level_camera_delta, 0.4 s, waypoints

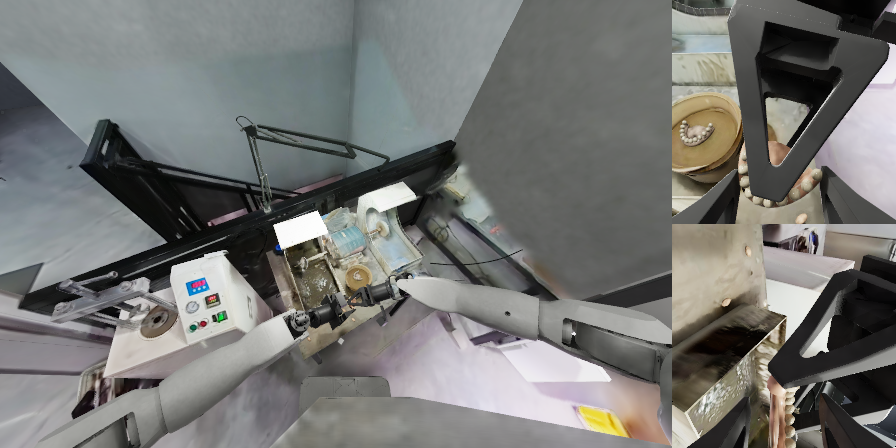R 65 756 235, -87 48 -14, -44 -87 -23, 39. L 55 759 225, 81 43 40, 44 1 -90, 47. Base. Camera 935, 0 78 63, 100 -1 0

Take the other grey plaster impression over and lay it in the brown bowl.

R499502500500500500461 L500500500500500500456 B500500500
